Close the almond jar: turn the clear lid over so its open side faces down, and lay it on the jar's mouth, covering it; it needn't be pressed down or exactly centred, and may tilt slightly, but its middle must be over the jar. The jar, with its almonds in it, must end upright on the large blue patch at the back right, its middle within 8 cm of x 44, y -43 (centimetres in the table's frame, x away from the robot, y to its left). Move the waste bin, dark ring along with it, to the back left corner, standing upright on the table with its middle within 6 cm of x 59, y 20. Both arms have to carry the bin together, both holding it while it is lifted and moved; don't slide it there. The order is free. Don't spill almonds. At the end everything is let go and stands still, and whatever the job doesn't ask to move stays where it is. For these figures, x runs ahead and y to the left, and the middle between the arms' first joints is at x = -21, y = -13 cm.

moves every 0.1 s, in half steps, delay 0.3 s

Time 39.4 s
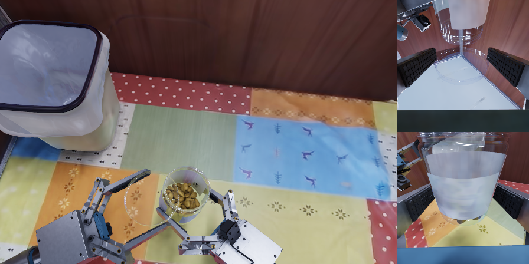C565 R488639285426519565567519572083e623606191 L488615279588471539460501591086e384606180

L530508514
L524508512
L522508510
L517506506
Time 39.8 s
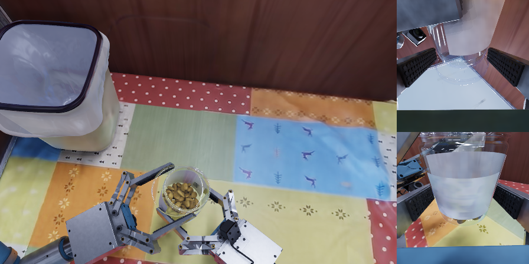C565 R488639285426519565567519572083e623606191 L497618283588471539460501592086e392606186

L511504505
L505500503
hold
hold
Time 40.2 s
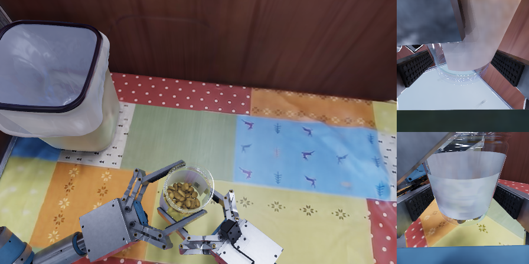C565 R488639285426519565567519571084e623606191 L502620285588471538460501592086e397605190

hold
L500500500502500500514
L500500500502500500509
L500500500500500500506
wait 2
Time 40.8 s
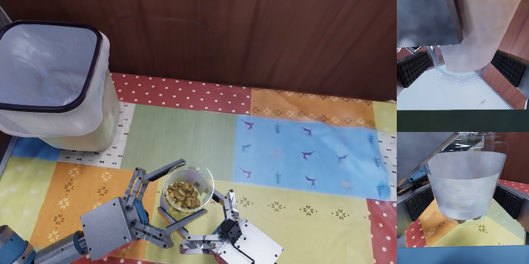C565 R488639286426519565567519571084e623606191 L502620285588471538460500592089e398605190

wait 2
L493500496
L485498492
R501500502 L468496486
R501498502500502498500 L455496481
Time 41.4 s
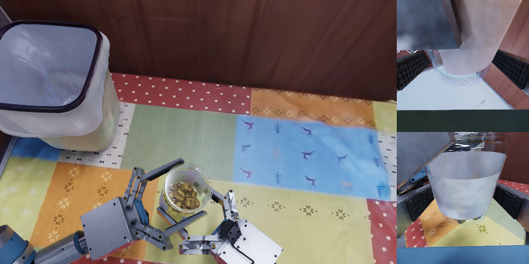C565 R488639285426519565567519572084e623606191 L502620285588471538460500592092e397605190

R510500511501508496500 L440492475
R518504519500512494500 L429490470
R528508528500520490500 L425488469
R538508538503528488500e449532440 L427488469
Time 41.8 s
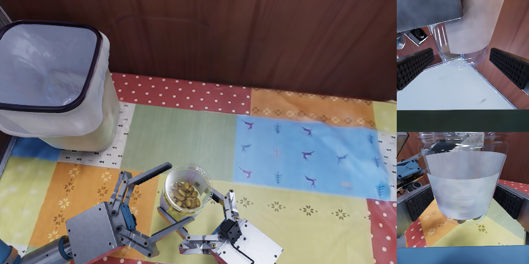C565 R489639286427519566569518570084e622607190 L495618282588470538460499592092e391606186

R542510539501530488500e435532432 L438488474
R544510540499532487500 L450488479
R550514537500530490500 L467492485
R560518540500528490500 L480496491
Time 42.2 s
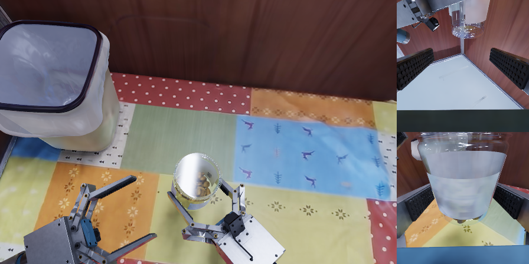C565 R496640293441524577581511558084e615611182 L480615275588470538460499592092e379605177

R575528537500528492500 L489498495
R588532536501526496500 Le506504493
R593536534500524498500 Le508506494
R595538532500522498500
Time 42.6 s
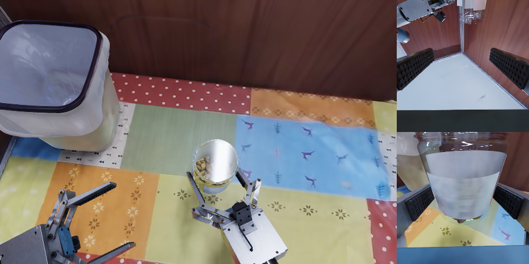C565 R508642302462527588592504538084e602615171 L473613273588471538460499592092e374604173

R598538535501522496500
R600540536499524496500
R600540536499524498500
R600538536500524498500
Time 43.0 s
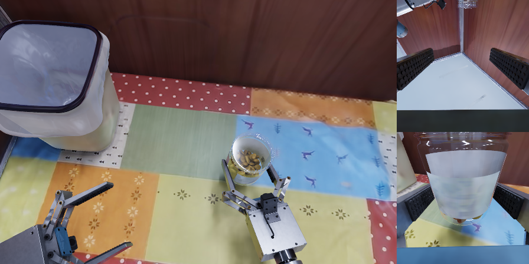C565 R529651310480527594598503521084e597615165 L472613273588471538460499592092e374604172

R600538536501522496500
R600538536501522496500
R587538532500520498500
R571538528501516496500
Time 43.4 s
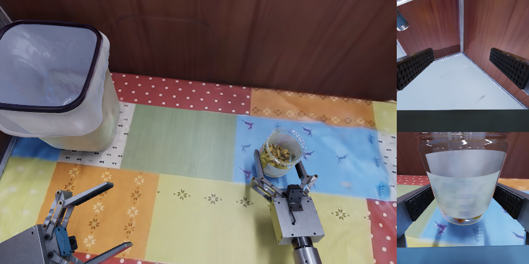C565 R551660317497528596600502502084e593615166 L472613273588471538460499592092e374604172

R547538518501512496500
R526536511500506498500
R511530505
R503522503
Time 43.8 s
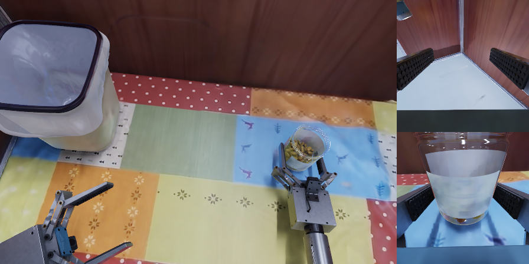C565 R569669323512528595599501488084e593614173 L472613273588471538460499592092e374604172

R500512502
R500506500
hold
hold
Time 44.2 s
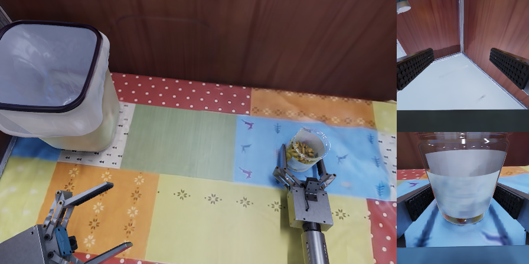C565 R570674324513527595599501486084e592613177 L472613273588471538460499592092e374604172

hold
hold
R502500500500500500514
R500500500500500500510
R500500500500500500508
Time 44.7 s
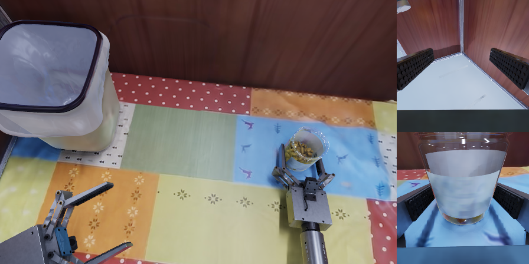C565 R570674324513527596599501487084e592613178 L472613273588471538460499592092e374604172

hold
hold
hold
hold
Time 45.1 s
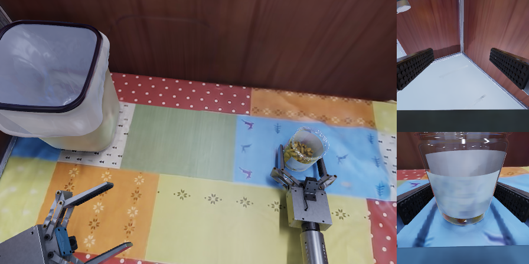C565 R570674324513527596599501487091e592613178 L472613273588471538460499592092e374604172

R498496491
R498494483
R495490464
R495486447
R491472436
R493462430
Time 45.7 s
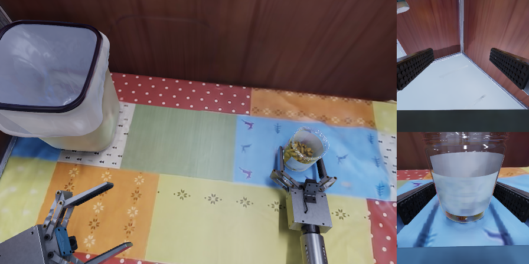C565 R569673322512527596599500487091e593614174 L472613273588471538460499592092e374604172

R495458437
R497454448
R499466465
R499480479
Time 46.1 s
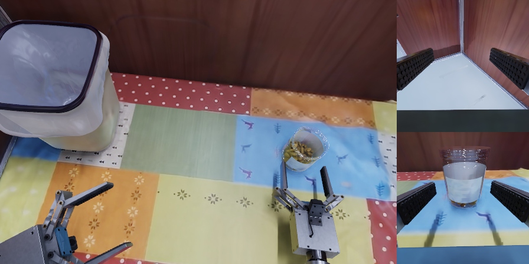C565 R567666309513527596599500487091e595615161 L472613273588471538460499592092e374604172

R499492489
hold
hold
hold
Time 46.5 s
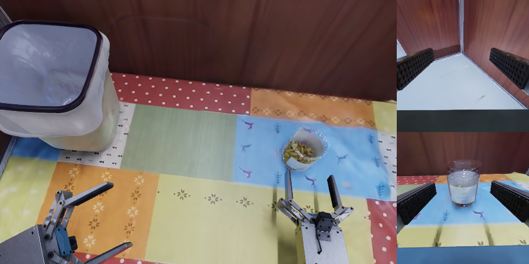C565 R567659302513527596599500487091e596615152 L472613273588471538460499592092e374604172

hold
hold
hold
hold
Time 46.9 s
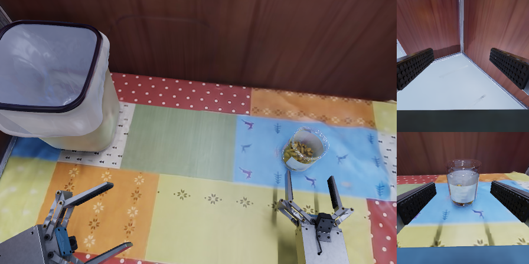C565 R567659302513527595599500487091e596615152 L472613273588471538460499592092e374604172

hold
hold
hold
hold
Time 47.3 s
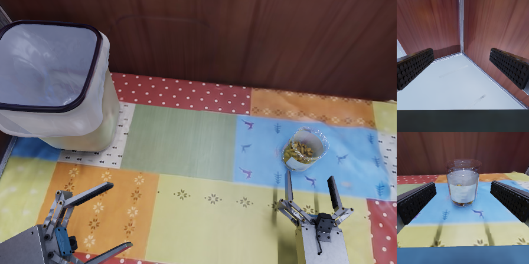C565 R567659302513527595599500487091e596615152 L472613273588471538460499592092e374604172

hold
hold
